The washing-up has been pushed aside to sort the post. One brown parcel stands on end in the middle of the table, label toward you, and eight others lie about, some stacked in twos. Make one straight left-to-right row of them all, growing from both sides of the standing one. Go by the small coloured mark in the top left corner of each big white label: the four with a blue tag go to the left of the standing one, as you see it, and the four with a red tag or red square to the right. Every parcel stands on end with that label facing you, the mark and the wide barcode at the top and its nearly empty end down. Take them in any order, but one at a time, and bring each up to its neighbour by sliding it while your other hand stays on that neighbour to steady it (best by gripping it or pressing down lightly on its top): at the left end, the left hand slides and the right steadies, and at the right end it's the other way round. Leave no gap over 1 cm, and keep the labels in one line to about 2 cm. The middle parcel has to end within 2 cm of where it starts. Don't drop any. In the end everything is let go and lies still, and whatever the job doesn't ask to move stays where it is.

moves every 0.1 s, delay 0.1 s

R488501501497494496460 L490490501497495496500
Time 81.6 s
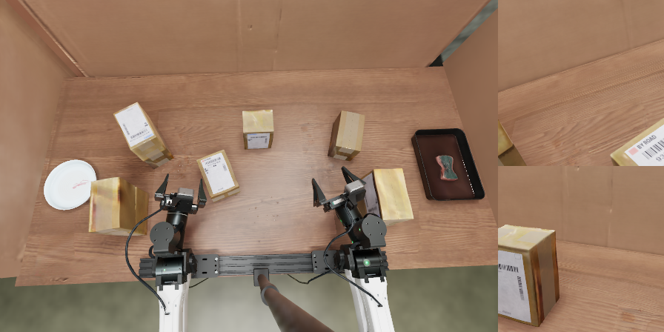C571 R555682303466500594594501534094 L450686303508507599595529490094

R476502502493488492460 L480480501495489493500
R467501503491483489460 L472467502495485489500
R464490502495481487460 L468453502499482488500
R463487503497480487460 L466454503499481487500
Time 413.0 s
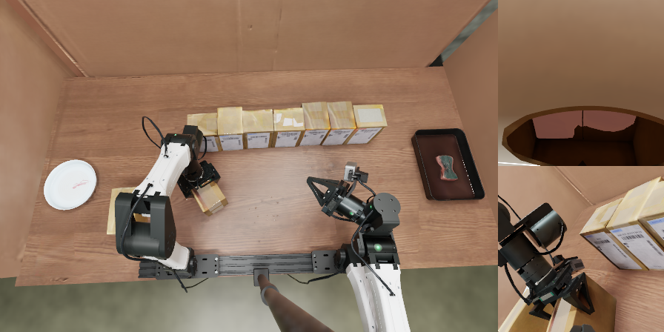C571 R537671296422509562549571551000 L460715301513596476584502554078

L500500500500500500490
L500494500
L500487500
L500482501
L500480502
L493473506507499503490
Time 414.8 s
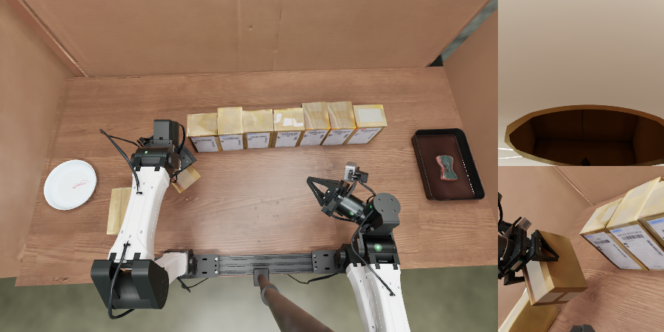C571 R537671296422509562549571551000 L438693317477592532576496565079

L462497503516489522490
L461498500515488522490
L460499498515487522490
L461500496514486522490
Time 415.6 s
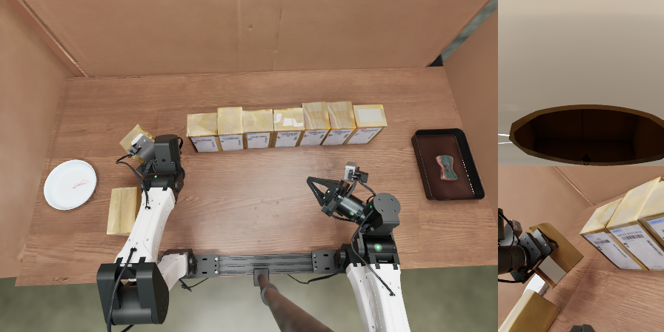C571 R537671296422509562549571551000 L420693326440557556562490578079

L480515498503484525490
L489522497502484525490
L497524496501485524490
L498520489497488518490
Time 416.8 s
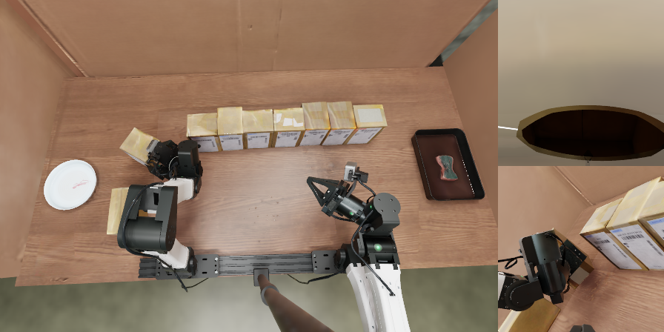C571 R537671296422509562549571551000 L415708331416529545547497588079

L501509489497498504490
L501508489497498504490
L501505489497498504490
L501503489497498504490
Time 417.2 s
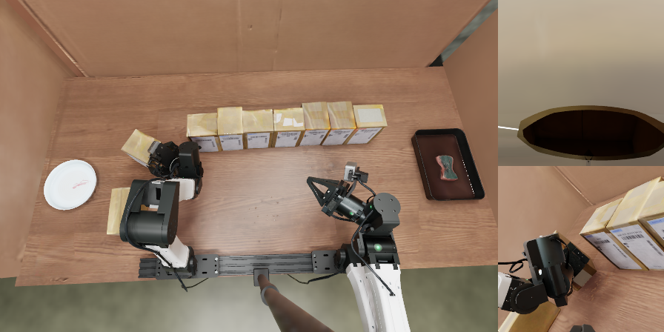C571 R537671296422509562549571551000 L415711331416529545546498589078

L502501489497498504490
L502501489497499504490
L502500489497499504490
L501501489497499504490
L501499492498498503490
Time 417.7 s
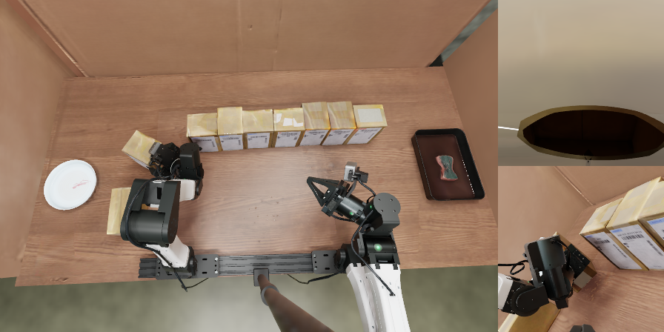C571 R537671296422509562549571551000 L415711329415528544546500589078

L500498495
L500499497
hold
hold
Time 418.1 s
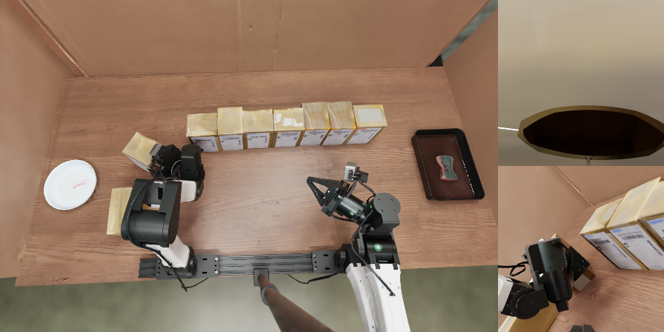C571 R537671296422509562549571551000 L415711328414527543545502589079

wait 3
L500503500
L500506501
L500506501
L500506500
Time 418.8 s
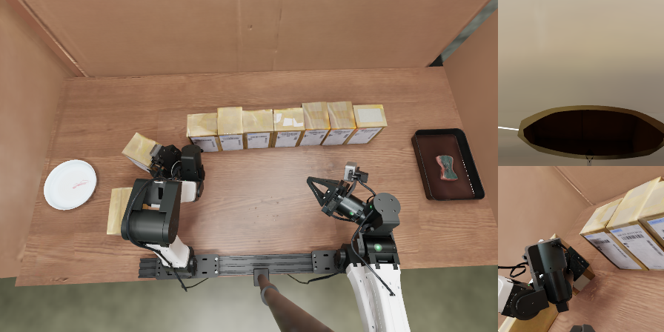C571 R537671296422509562549571551000 L415711328414527543545502589078

L500505500500501499516
L500504501500501499516
L500504501499501499511
L500504501
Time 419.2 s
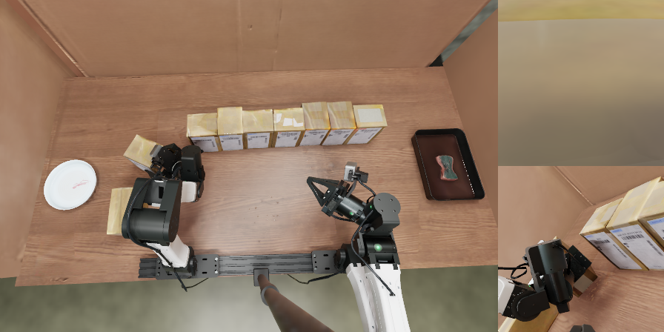C571 R537671296422509562549571551000 L415712328414526543545501589093

L500504501
L500504501
L505494505500501496500
L510483510502501491500
L512473512506500487500
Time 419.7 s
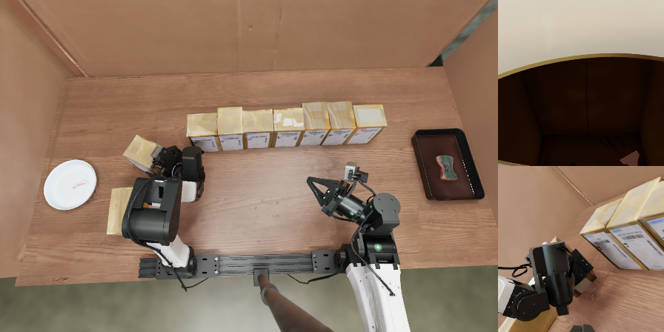C571 R537671296422509562549571551000 L416715325414533539545513588093

L514467513511499484500
L515473508509499482500
L517477505506499480500
L512477509506498478500
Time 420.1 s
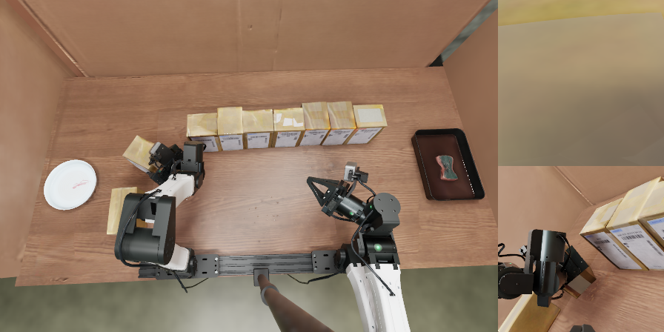C571 R537671296422509562549571551000 L419710323419548535546513588093

L507477513506497477500
L504478514504498476500
L500480512502498476500
L499481513501498476500
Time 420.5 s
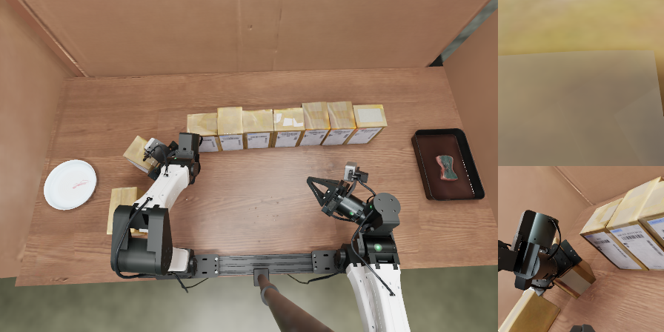C571 R537671296422509562549571551000 L420707323430566528546510588093

L498482514500499476500
L497484514499499476500
L497487514498500476500
L494494516496501477500
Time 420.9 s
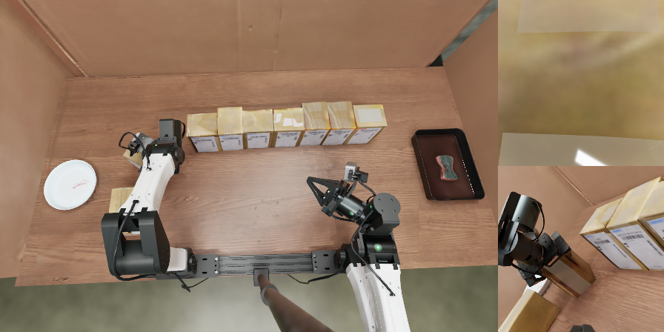C571 R537671296422509562549571551000 L418704324447582521544505590093

L490500517494502477500
L488502517494502478500
L489501516496502480500
L492499516498503484500
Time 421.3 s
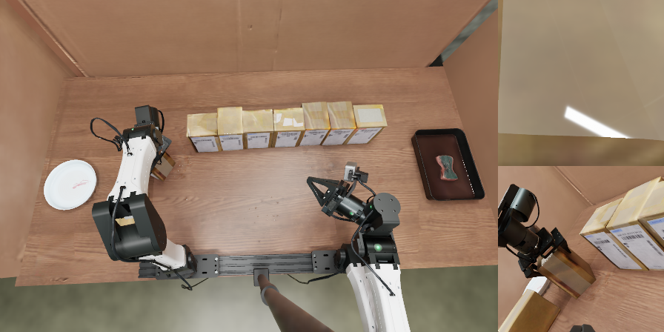C571 R537671296422509562549571551000 L414706327466594510543506590093

L494499514501503489500
L495500512502503493500
L495500509502502495500
L493500509502501497500
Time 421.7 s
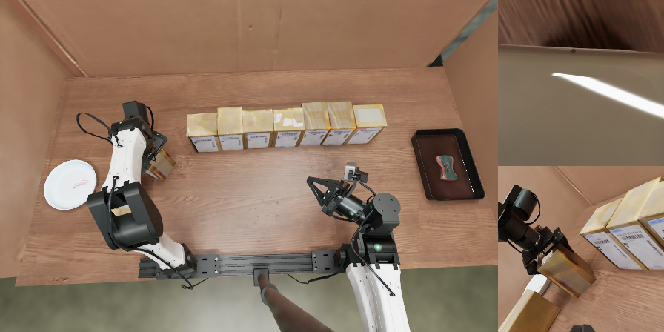C571 R537671296422509562549571551000 L413708329475597508545504589093

L492500509502500497500
L492499509
L493497509
L494496508
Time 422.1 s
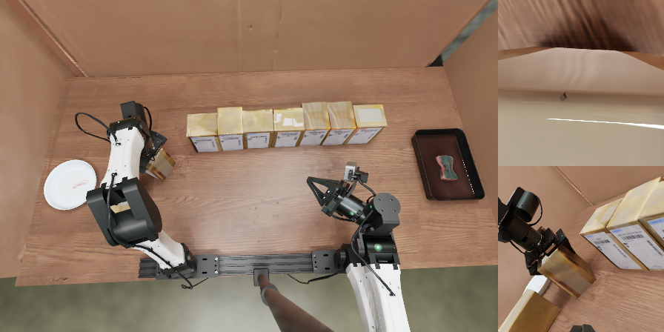C571 R537671296422509562549571551000 L412710329477597507545504589093

L494495508
L494495508
L494495508
L495495507
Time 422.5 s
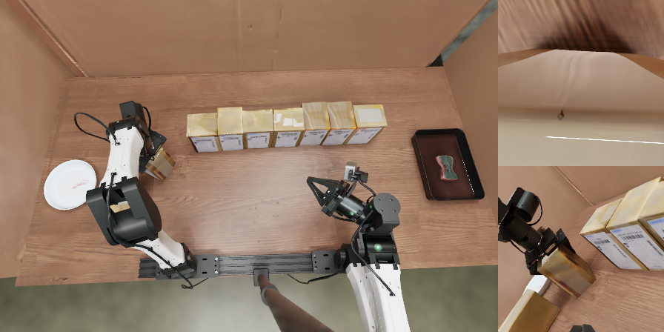C571 R537671296422509562549571551000 L411710330478597508545503589093

L498497505
L499498503
L500499501
hold
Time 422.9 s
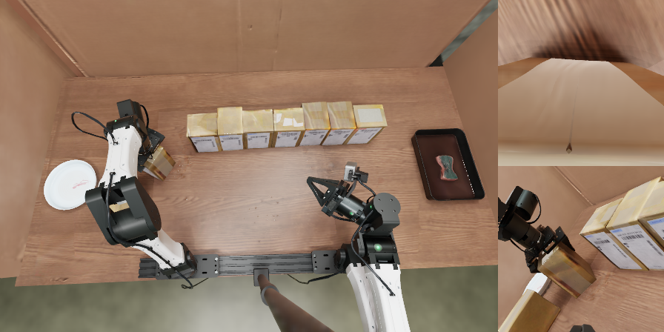C571 R537671296422509562549571551000 L411709331478597509545502589093

hold
R489500509496500497500 L500499501500500500474
R478499518493499494500 L500499501500500500474
R471498527491501491500 L501493500500500500486
R472498531491504490500 L501487499499500500489
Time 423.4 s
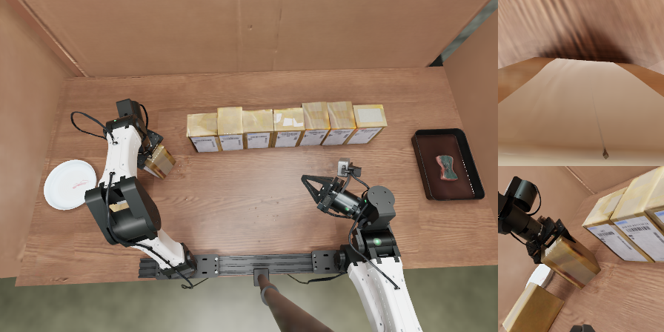C571 R531670299420517557549573547000 L410709331478597509545501589079

R473498532492506489500 L500481499500500500489
R473497532493507489500 L500478500501500501489
R472497531494508490500 L502474504501496501490
R471497530494508490500 L505469508501491501490
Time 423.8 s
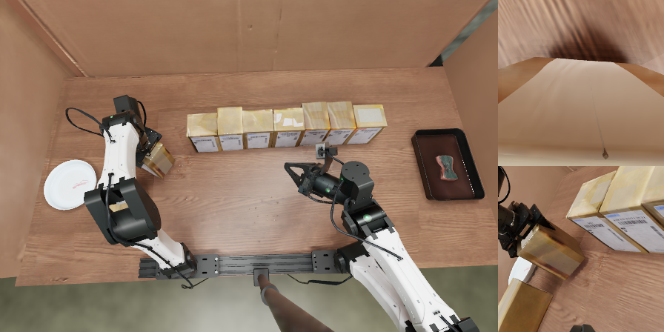C571 R520671308423533555558572538000 L411703331479597508545503589079

R471498529494509491500 L510472519503484501490
R470498529494509491500 L514481524503479501490
R469501527494508491500 L515490527502476502490
R468502526494508492500 L511494526501474503490
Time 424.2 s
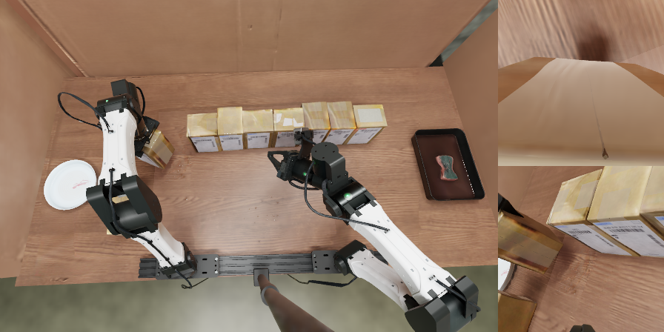C571 R509671316430546555568568529000 L414695339479598507531500595079

R468502526494508492500 L511497526501473504490
R467501525494508492500 L513500526500473504490
R466500525495508493500 L518506522500476504490
R465500525496508493500 L521511517500480503490
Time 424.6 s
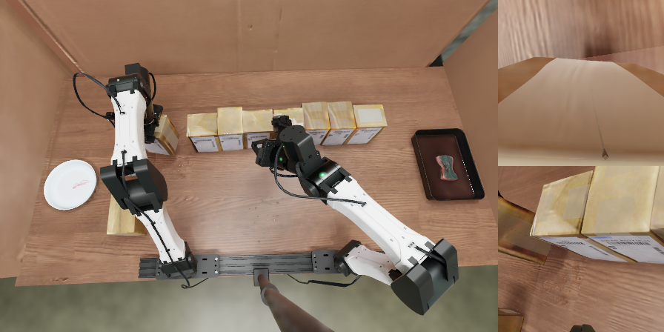C571 R498672324438557554575563520000 L418696348478598500508502600079

R465500524496508494500 L515515508500486503490
R465500524496508494500 L509516503500491504490
R465500524497508494500 L503515498499494504490
R464500524498508494500 L502518493497496503490
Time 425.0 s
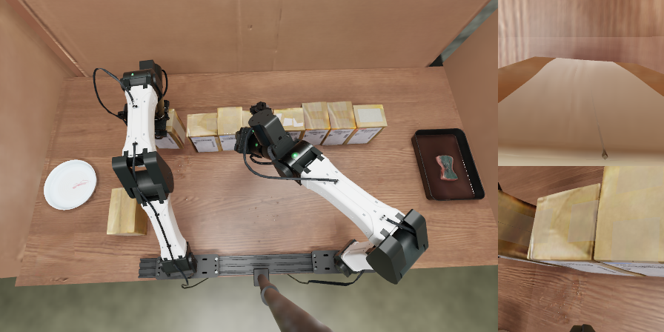C571 R487672332446564554581558512000 L422701352478598500497500600079

R463502522498508494500 L502516492496498503490
R464504520498508494500 L502514492497499503490
R475504514500507496500 L502509492497499503490
R478506512500506497500 L502505491497499503490
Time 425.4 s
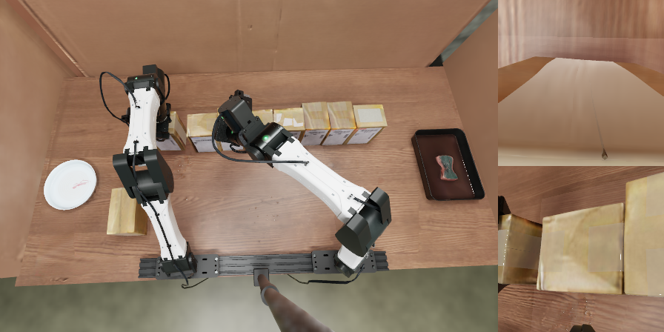C571 R476673339453569555585553506000 L422706351479598498496501600079

R481507510500506497500 L502500493497499504490
R479508510500505497500 L502500493497499504490
R481511506500505497500 L502500493498499504490
R485512505500504497500 L502500494498500503490
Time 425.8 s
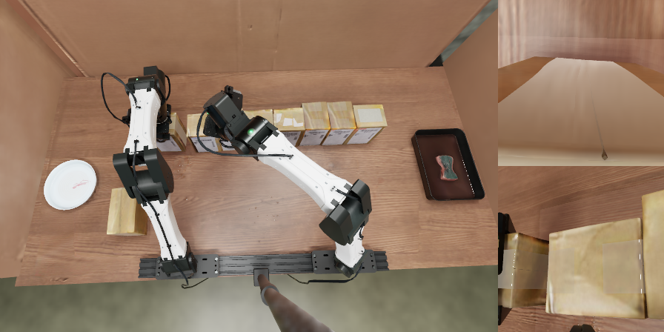C571 R471674342457571556586551501000 L422706351478597498495501600079

R488511504500503498500 L502500493498500503490
R490510503500502498500 L500496497
R490511503 L499496498
R490512502500502498500 L499495499
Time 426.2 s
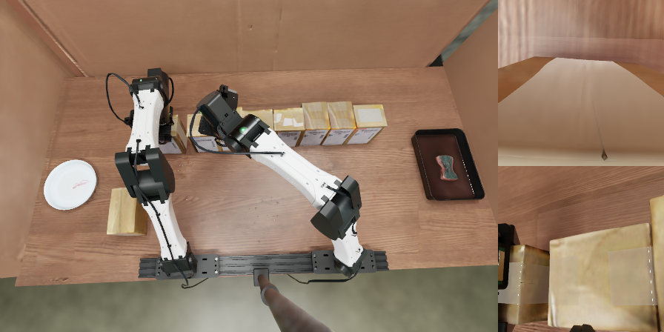C571 R469675344459571557586550500000 L422707350475597496495503600079

R490513502500502497500 L500495499
R491512500 L500494500
R492509499 L500493501
R494507498 L500494501
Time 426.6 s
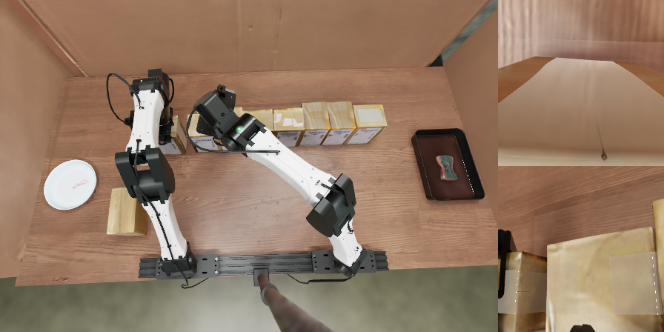C571 R467677345460572557587549499000 L422707349475597495495504600079

R494506498 L500496501
R494506498
R494506497
R495506497
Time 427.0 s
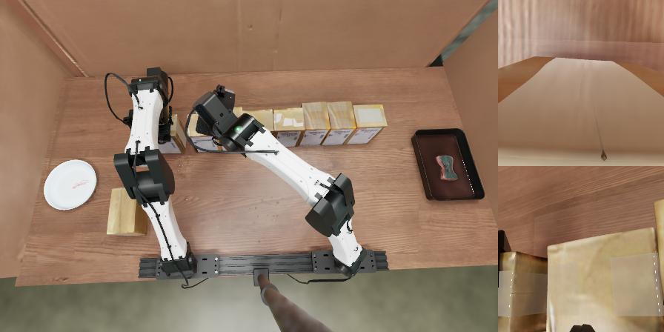C571 R466677345461572558587549499000 L422706350475597496495502600079

R498504499
R500502501
hold
hold
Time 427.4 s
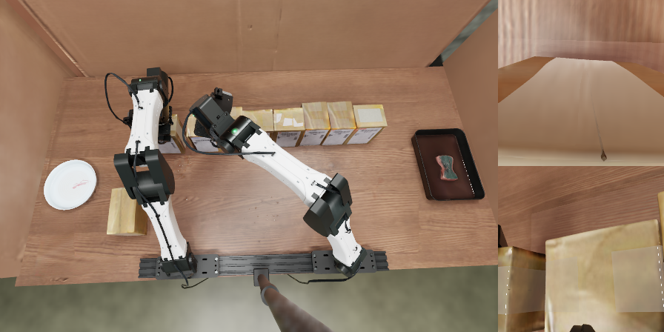C571 R466679344462572558588548498000 L422706350475597496495502600079

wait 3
R496508505 L501506500
R491516510 L500510500
R488522513 L500509500
R488523514 L501504500
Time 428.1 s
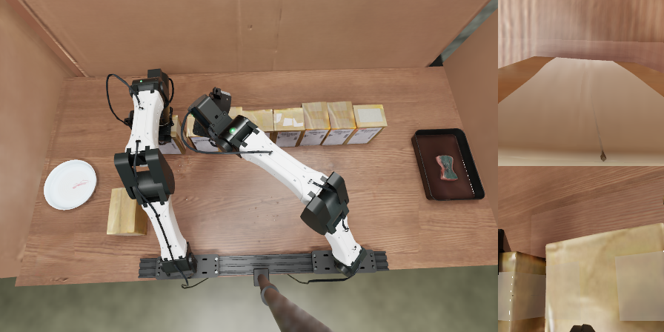C571 R463683347462573557588548498000 L422708349475597496495503600079

R490518513 L500501501500500499516
R491512511 L500500502500500499516
R494510508 L488493505502500500510
R497512505 L475486509504499500500
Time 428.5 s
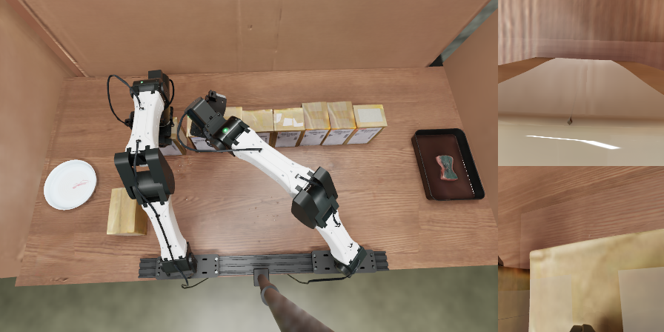C571 R460689349462573557588547498000 L422708349475597496495503600093

R500509503 L467483508503500500500
R504512500 L460487503
R505512498 L461494499
R504511498 L464498498497502499500
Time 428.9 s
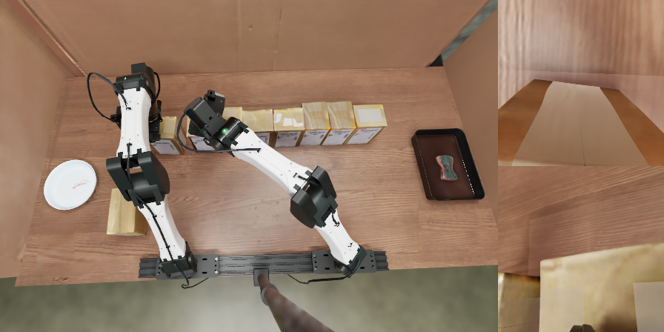C571 R459689350461571558587549499000 L412699350474597500493498600093

R504509499 L466500500496503498500
R504508499 L465503500496503498500
R503506499 L468508503500506494500
R501502499 L471511506503509490500
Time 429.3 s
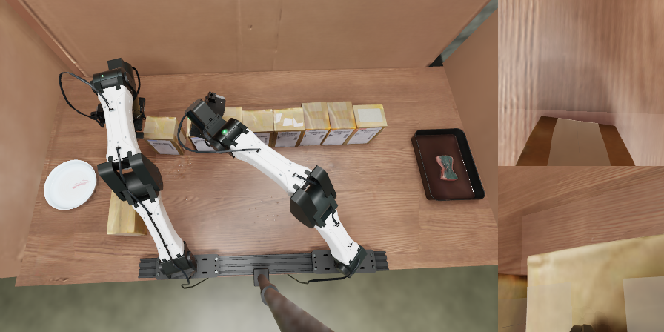C571 R460692350462572557588548498000 L401695350474597501494498600093

L482517508507513487460
L491521511510516485460
R500502500 L503524504510519483460
R500505500 L508515501513519482460
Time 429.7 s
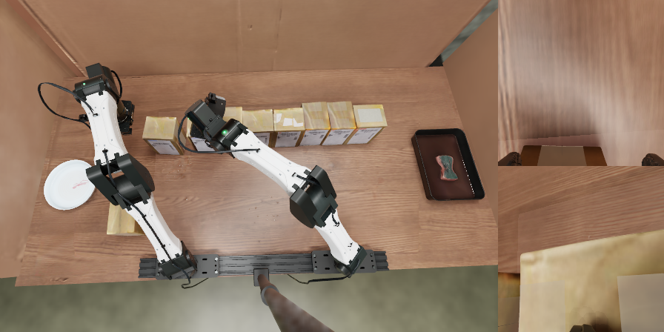C571 R460692350462572557588548498000 L395702352486598512504489599042

R501508499 L507506500516519483460
R502508498 L507504500517518484477
R503508497 L507507500517518485500
R505511495 L508510500518518484500
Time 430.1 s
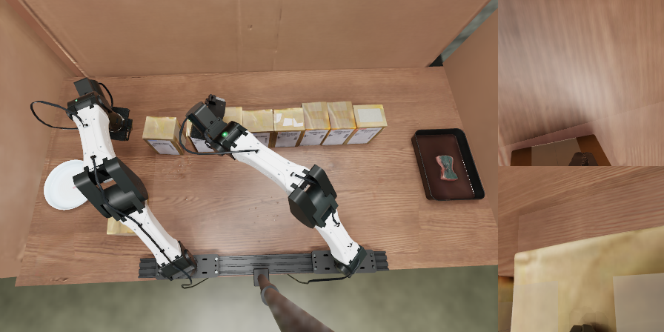C571 R459694350461571559587549499000 L395705352501596529516471594000

R505510495 L510510499519518485500
R504509494497499498500 L511509498520518486500
R504509495497499498500 L514508498521518487500
R504509495497499498500 L516507498522518487500
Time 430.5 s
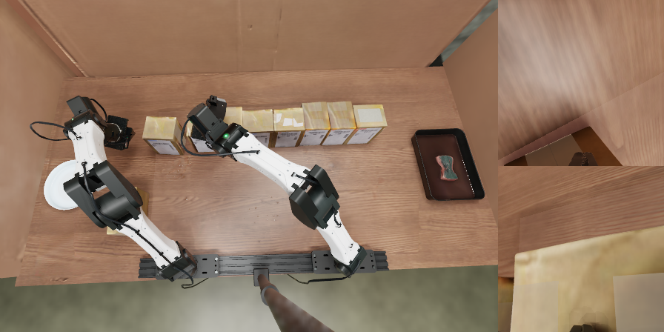C571 R459694350460570560587550499000 L396710352517588545524452584000

R504509495497499498500 L517507498522518487500
R504509495497499498500 L517507497523517487500
R503509496497499498500 L516506498524516487500
R503509497498499498500 L515505497524516487500
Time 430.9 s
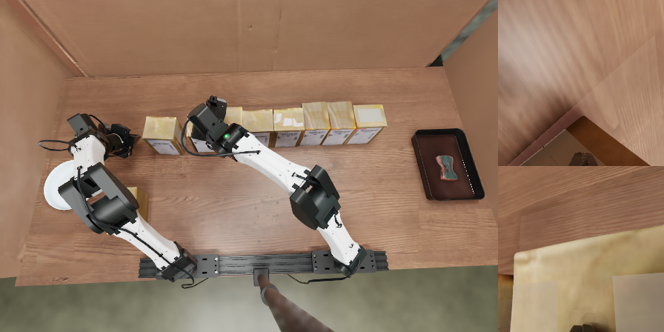C571 R460694350460570559587550500000 L399715351533574559529433568000

R503509498 L515508496523515485500
R503509498 L516515494523515484500
R503509499 L525516493520514484500
R503509499 L533514492517512485500
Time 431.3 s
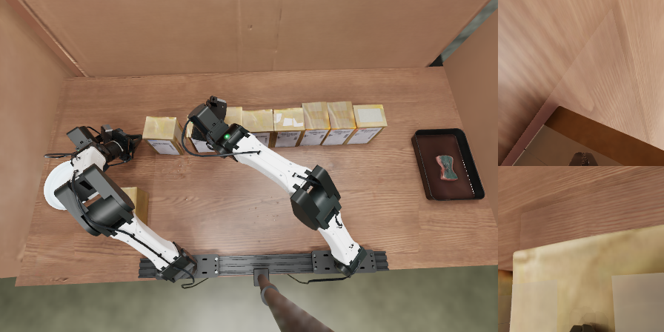C571 R460694349459570558587550500000 L402717351546556569530417547000

R502509499 L535507495511509489500
R502509500 L534504497506506492500
R502509500 L531501499503503493500
R502509500 L528496500502503494500
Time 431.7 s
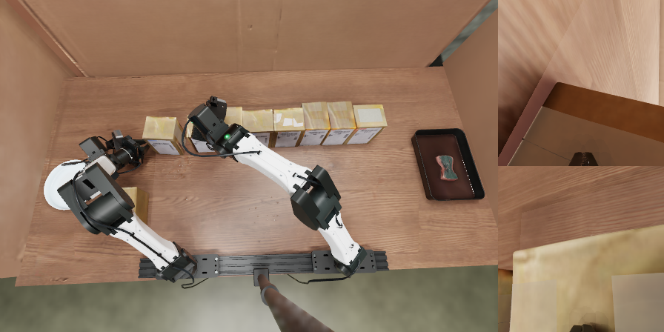C571 R460694349459570558587550500000 L410721350552547571529412538000

R502509500 L522493500501502494500
R502509500 L517493500501502495500
R502509500 L516495500501502496500
R502509500 L515496500501502496500
